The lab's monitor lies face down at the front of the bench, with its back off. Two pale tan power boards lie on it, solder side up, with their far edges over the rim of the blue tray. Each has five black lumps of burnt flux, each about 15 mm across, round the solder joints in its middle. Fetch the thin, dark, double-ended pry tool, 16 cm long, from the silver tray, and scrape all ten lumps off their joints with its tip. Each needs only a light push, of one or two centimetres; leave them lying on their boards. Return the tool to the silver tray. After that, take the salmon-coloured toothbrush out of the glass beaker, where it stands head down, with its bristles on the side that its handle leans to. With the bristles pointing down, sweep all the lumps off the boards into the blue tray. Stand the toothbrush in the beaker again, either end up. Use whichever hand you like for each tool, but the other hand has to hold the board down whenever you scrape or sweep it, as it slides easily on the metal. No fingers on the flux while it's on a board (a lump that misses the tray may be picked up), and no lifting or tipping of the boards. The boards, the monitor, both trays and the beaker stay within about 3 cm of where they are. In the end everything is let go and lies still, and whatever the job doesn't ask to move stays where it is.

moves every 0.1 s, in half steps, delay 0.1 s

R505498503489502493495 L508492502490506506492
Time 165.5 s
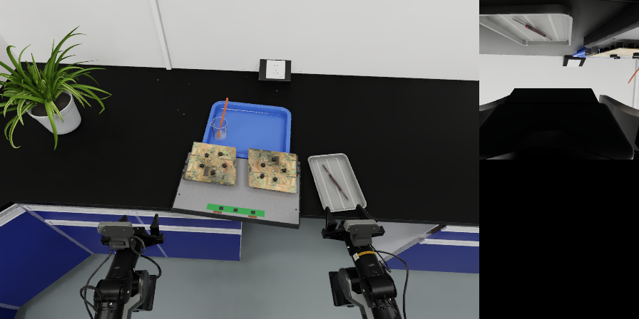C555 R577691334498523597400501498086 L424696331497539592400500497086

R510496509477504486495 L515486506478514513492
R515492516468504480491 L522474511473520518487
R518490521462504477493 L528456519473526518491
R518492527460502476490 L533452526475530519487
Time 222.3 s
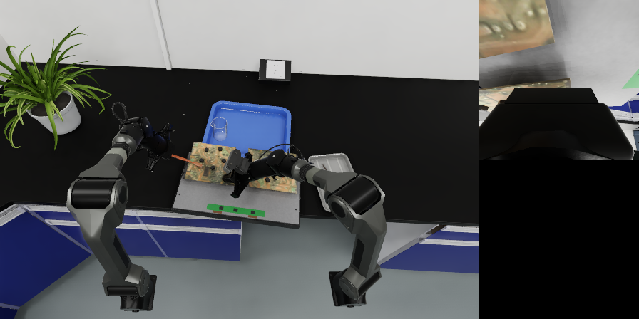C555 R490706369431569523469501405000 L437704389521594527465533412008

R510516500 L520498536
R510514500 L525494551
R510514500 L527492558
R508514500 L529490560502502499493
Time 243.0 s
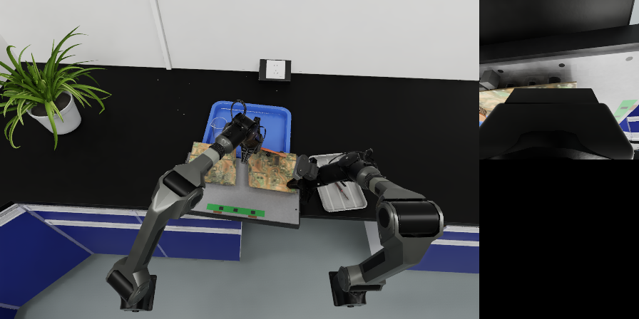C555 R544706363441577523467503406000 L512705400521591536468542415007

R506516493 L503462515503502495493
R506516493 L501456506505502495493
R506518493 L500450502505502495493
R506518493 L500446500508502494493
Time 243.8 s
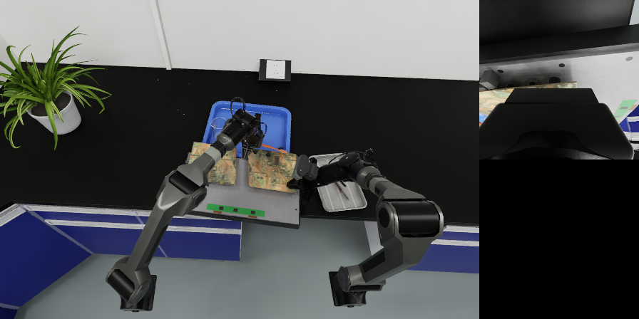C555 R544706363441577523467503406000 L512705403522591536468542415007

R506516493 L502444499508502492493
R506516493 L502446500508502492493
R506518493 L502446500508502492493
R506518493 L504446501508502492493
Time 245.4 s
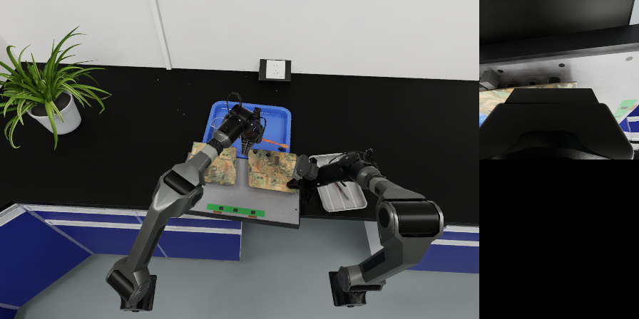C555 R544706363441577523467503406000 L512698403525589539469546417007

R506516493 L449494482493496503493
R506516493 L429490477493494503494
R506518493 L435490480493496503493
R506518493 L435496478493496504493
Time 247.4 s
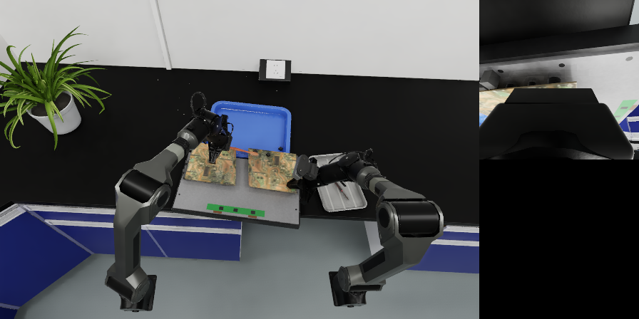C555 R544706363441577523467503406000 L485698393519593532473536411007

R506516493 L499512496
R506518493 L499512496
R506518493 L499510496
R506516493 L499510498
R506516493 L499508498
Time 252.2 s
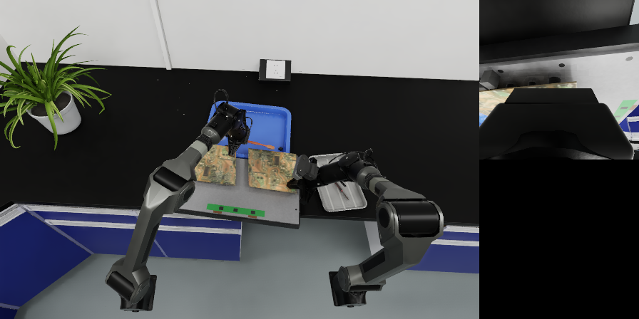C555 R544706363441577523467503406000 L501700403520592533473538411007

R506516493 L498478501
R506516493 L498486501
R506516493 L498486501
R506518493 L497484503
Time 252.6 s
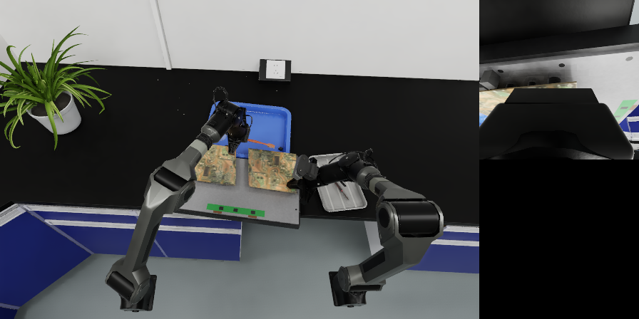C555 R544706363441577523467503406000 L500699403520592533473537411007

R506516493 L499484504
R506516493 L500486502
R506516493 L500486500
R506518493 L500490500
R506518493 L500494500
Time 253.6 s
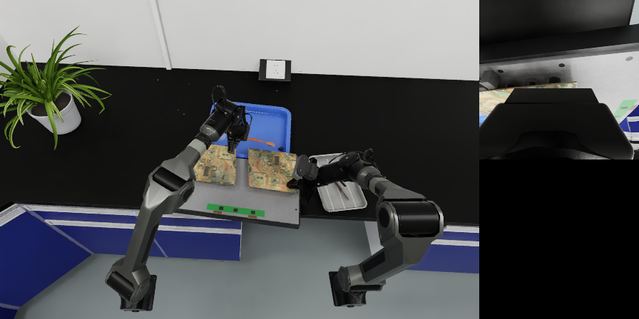C555 R544706363441577523466502406000 L500697403520592534472539412007

R508464492 L502482519512540503494
R513444491 L503476523516544502494
R529434490502506500514 L506470528520546501494
R546436488503516505510 L508470529521546499494
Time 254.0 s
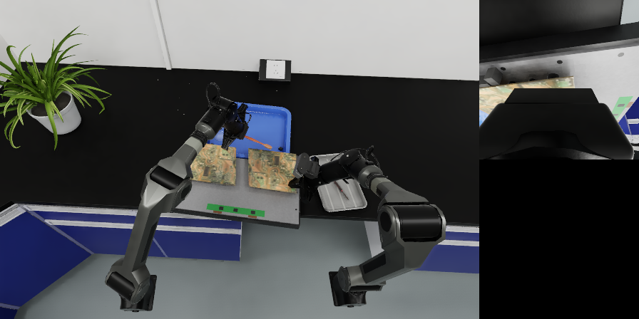C555 R546703362443579522466502406002 L498696406525591533454541422007

R568448483503524507518 L508466529523544499494
R578458475503530507511 L508468527523542499494
R564470474501524504506 L509476523519532498494
R563474470501526504515 L509474523519530496494
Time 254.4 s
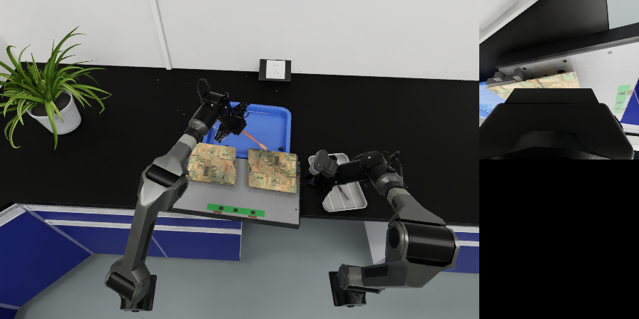C555 R558695359445577533452503413021 L497692411533588534434547442007

R566472466501528504514 L509472525521532497494
R553478469501524504507 L509474523519526496494
R542480471501522504508 L506468526523530497494
R536480471501520506508 L508466529527534498494
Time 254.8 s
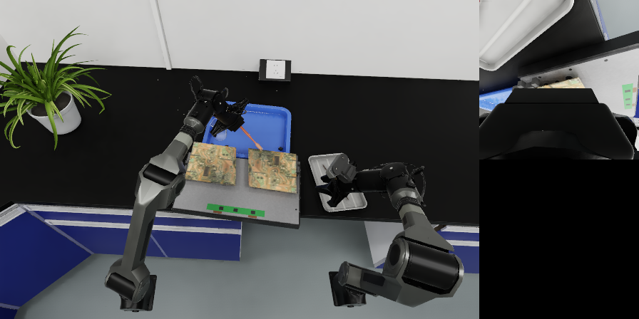C555 R567692354449575542440503420038 L496689414538586536425551457007

R524484479499514504500 L505460532531538499494
R511490488497506503500 L504458534535538500494
R501496494 L504458534535538498494
R501496496 L504456534537538499494
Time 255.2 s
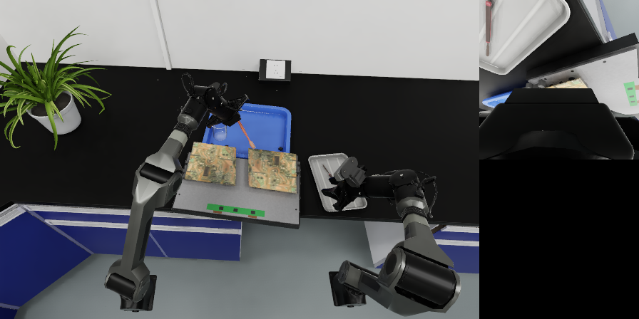C555 R570690352451575545436503424042 L495685418543582538418553479007

R500496498 L502452533539536499494
L502450533541534500494
L500446533541532500494
L500442533543532500494
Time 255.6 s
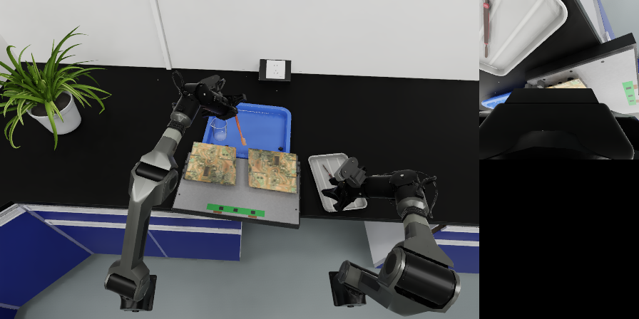C555 R570690351450575544435502424042 L493681423548577542414550507007

L498438533543530500494
L498438534545530500494
L496440534545528500494
L494440534547526501494
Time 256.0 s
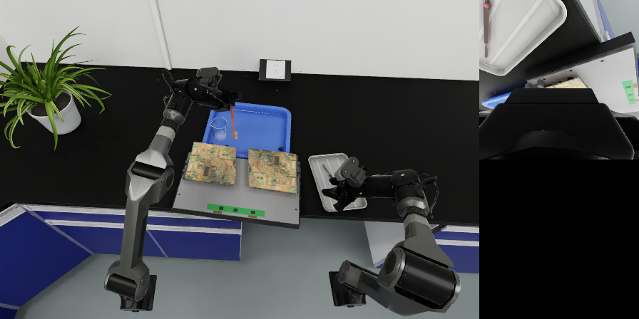C555 R570690352450575544435502424042 L491674428553570547415542533007

L492438533547524501494
L492434533549524501494
L491432531549522503494
L491432529547520503494
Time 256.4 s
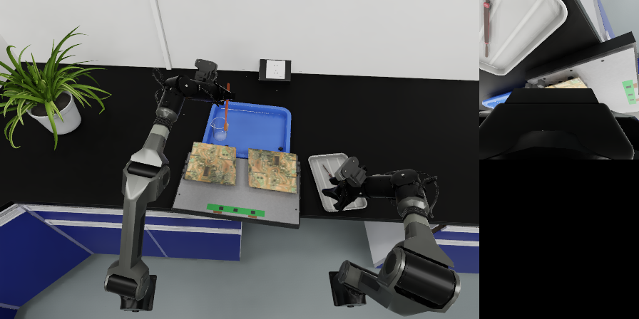C555 R570690352450575544435502424042 L488668433556563553420526554007

L497444522535512498494
L497456520534512496494
L497464522536512496494
L500474518528508494494
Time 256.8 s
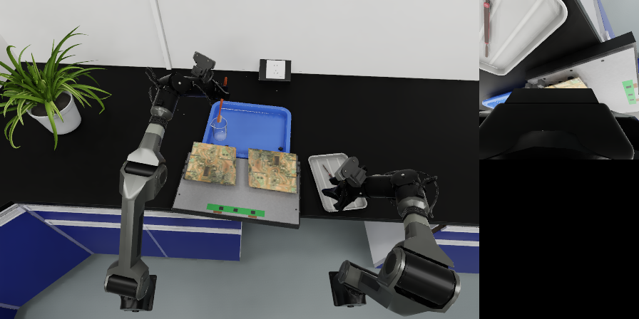C555 R570690352450575544435502424042 L485664436558557557425510566007

L503476515519502490494
L506476510511498486494
L509478506508498485494
L509478506508498485494
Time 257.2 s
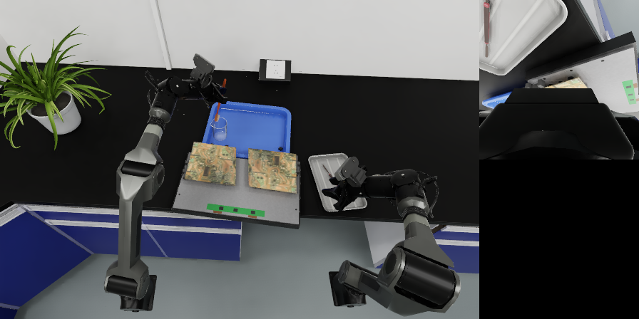C555 R570690352450575544435502424042 L484666438559555559428504569007

L506480508506496485494
L506474508506496485494
L507470506506496485494
L507464506508496485494
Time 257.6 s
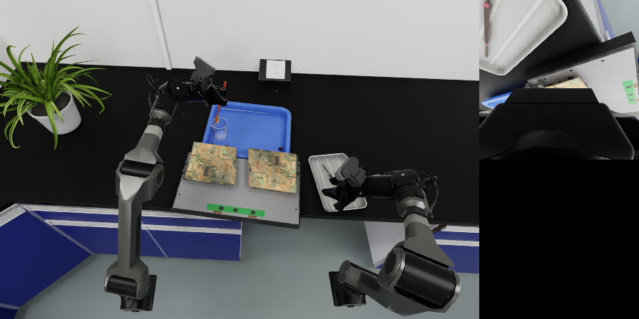C555 R570690352450575544435502424042 L484668438559555559428504569007

L507464506506496485494
L507464506506496485494
L507464506506496485494
L505468505505498487494
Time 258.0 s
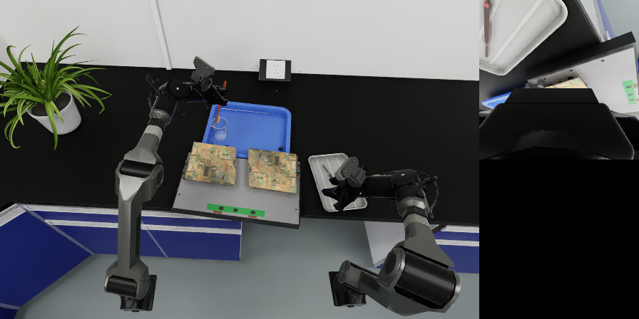C555 R570690352450575544435502424042 L485667438560553560428504569007

L503478503504498491494
L502488500
L502496500
hold
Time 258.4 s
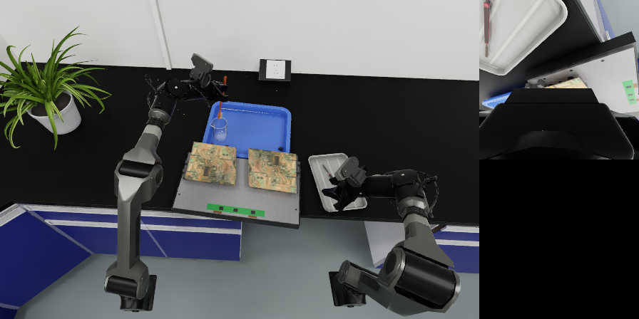C555 R570690352450575544435502424042 L485663439562549562427506568007

L500506500
L500506498
L502504499
hold
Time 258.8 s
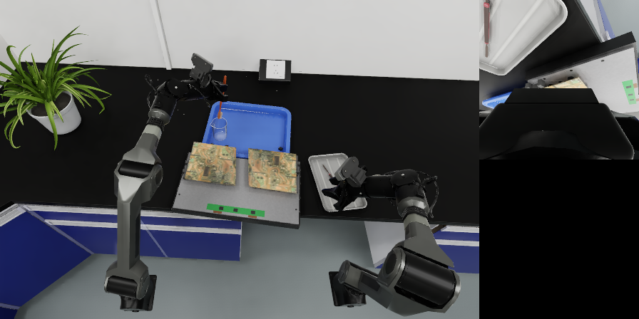C555 R570690352450575544435502424042 L485664439562549562427506568007

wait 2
L500518502498500501494
L500538502
L501562502496500501494
L501576504493500503494
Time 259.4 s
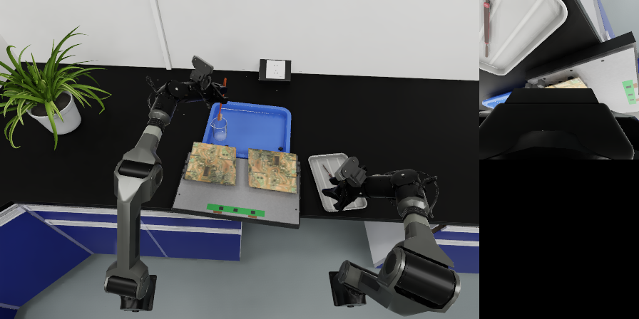C555 R570690352450575544435502424042 L485667439561550561427507568007

L501552502
L501548502
L503552503496502501494
L504550501
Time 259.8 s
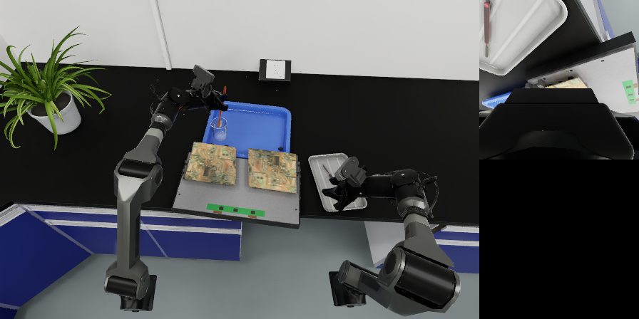C555 R570690352450575544435502424042 L485675439561551561426507567007

L504548501493502503494
L502546499493502503494
L502542499493502503494
L505536497493502503494
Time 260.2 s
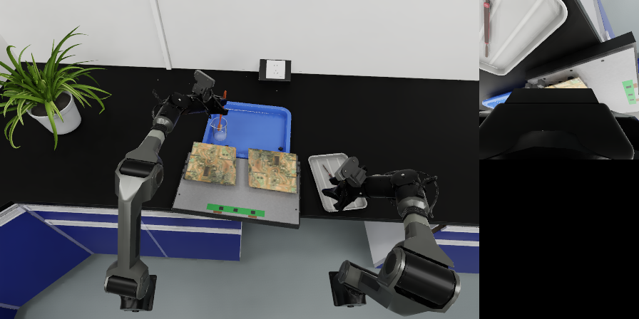C555 R570690352450575544435502424042 L484681440560552560426508567007

L505534497494502501494
L505532497494502501494
L505534495493504503494
L505536495493504503494
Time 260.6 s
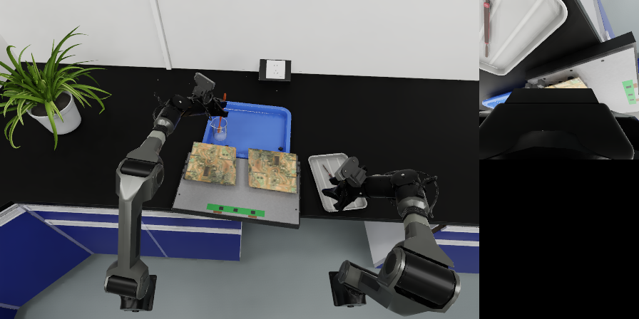C555 R570690352450575544435502424042 L484684440559553560425508566007

L505534495493504503494
L506526493493504503532
L506520493496504501532
L506516493496504501523
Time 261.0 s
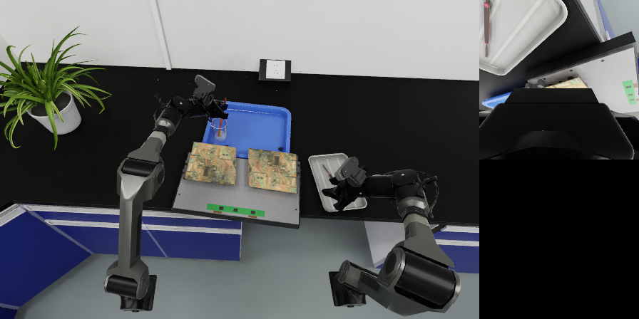C555 R570690352450575544435502424042 L484687440559554560425509566024

L506516493496504501505
L506516493
L506514493
L506512493
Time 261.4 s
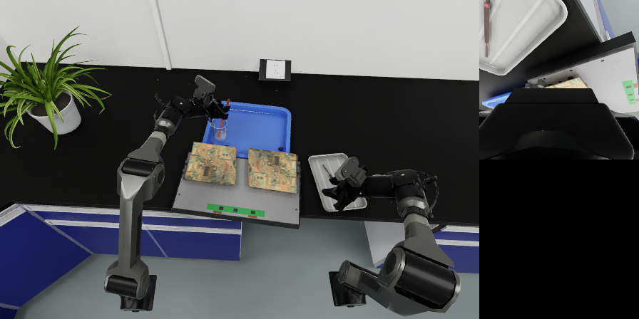C555 R570690352450575544435502424042 L484687440559555559425509566038

L506508493
L505506495
L503502497
L503502497
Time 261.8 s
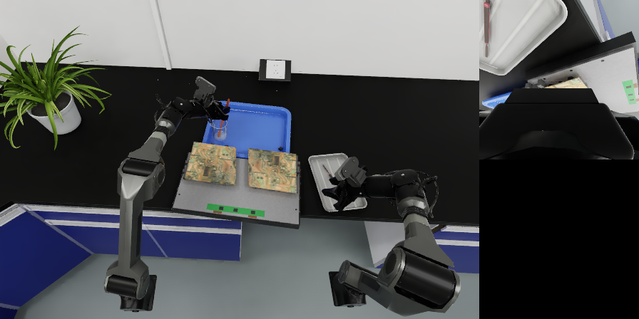C555 R570690352450575544435502424042 L485689440560555558426510567038

hold
hold
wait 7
L488490489
L475482477
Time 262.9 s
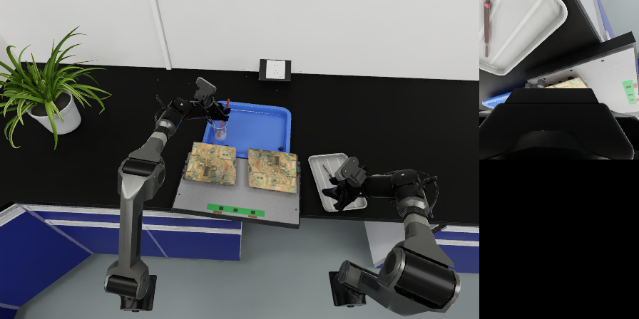C555 R570690352450575544435502424042 L485690438560556557427510567038

L460472462
L446462450
L446468442502496499522
L454478442502496500522
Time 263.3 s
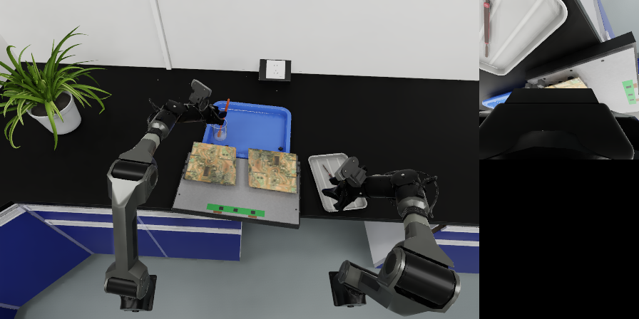C555 R570690352450575544435502424042 L480686431561556556427510568043

L465488450502498500511
L473496459
L480502471
L477494468498498500509
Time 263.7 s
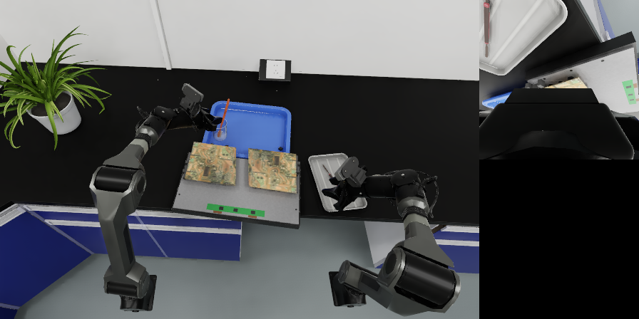C555 R570690352450575544435502424042 L476682422560556557427509568060

L474484461496498499509
L480488471
L487498485
L493512494
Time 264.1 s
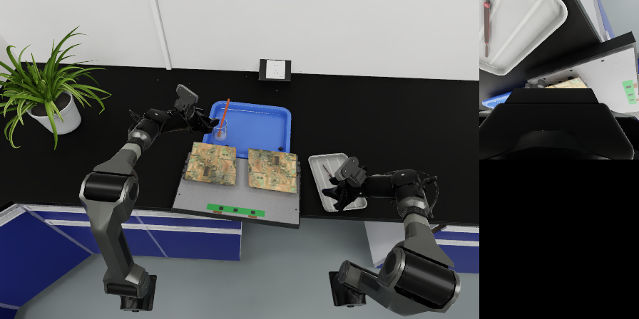C555 R570690352450575544435502424042 L473677417560554559426507567068

L495520497494500499500
L496520499494500499500
L496518499
L498512501
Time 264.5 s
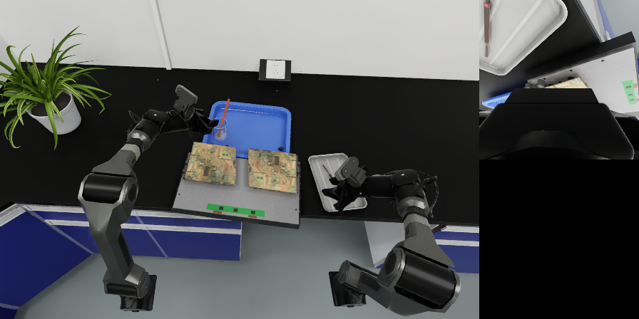C555 R570690352450575544435502424042 L472677416559555559426508567068

L498512501
L500512500
L502508499
L502506499
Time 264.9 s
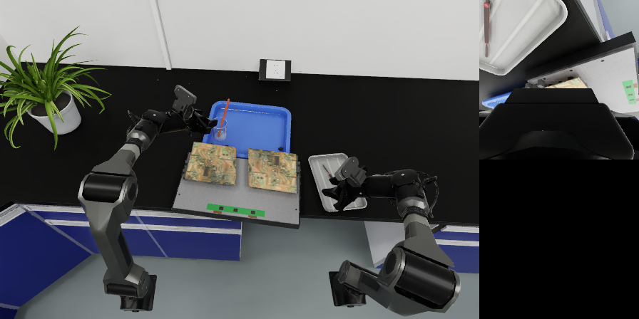C555 R570690352450575544435502424042 L472678417559555559426509566068

L502504499
hold
hold
hold
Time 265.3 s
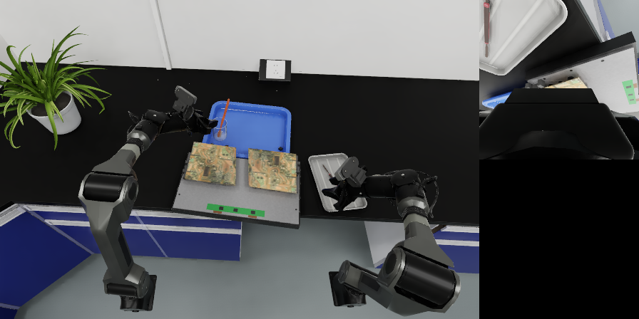C555 R570690352450575544435502424042 L472679416559555558426510566068

hold
hold
hold
hold
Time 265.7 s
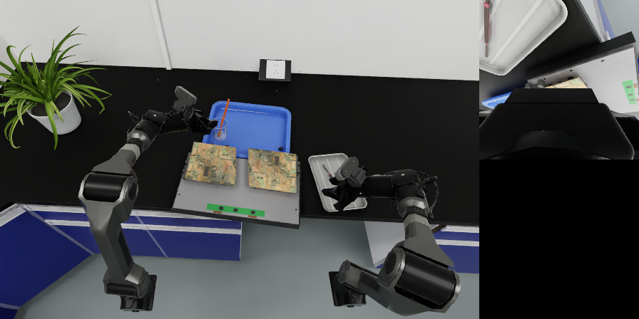C555 R570690352450575544435502424042 L472679416560555558426510567068

hold
hold
hold
hold
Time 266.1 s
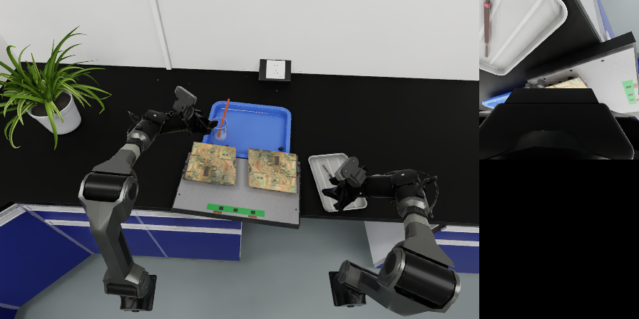C555 R570690352450575544435502424042 L472679416559555558426509567068

hold
hold
hold
hold
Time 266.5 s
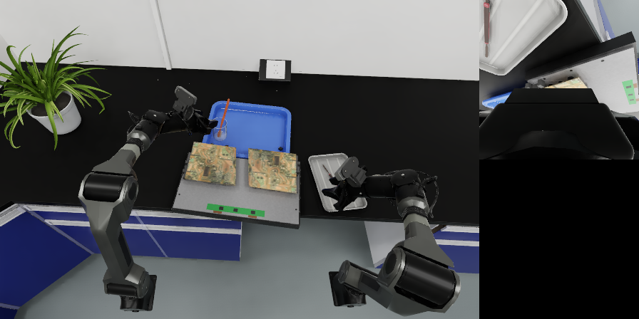C555 R570690352450575544435502424042 L472679416559555558426509567068

done
